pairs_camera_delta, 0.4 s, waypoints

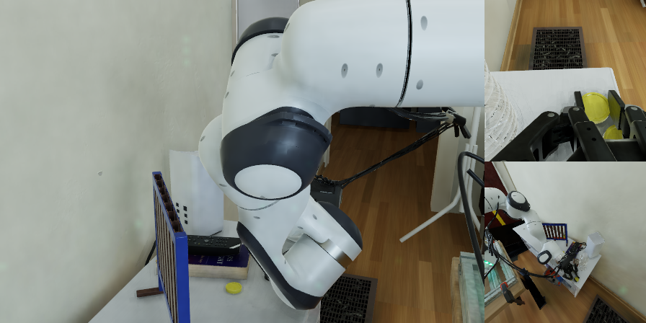R 171 178 1134, 28 31 91, 94 11 -32, 31. Camera 524, 0 -95 -30

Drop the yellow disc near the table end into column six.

position x=-37 y=-68 z=-87 rotation rx=-12.4 ry=+2.3 rz=+21.1 grip=-30
